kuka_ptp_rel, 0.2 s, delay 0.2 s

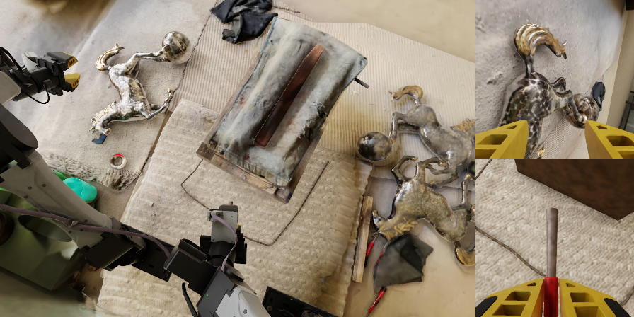R joints 80 89 36 -23 33 56, 134 25 127, 57 11 -81, 31 -95 9, 9. L joints 59 138 97 -15 45 -43, 384 625 127, 80 -3 -60, 60 -3 80, 40. Camera 144 5 782, 24 10 -97, 37 -93 0

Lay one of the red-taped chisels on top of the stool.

R: PTP_REL {A1 -4.66, A2 -1.59, A3 7.17, A4 -4.01, A5 -0.89, A6 -3.68}
R: GRIP(0.0)
L: GRIP(40.1)
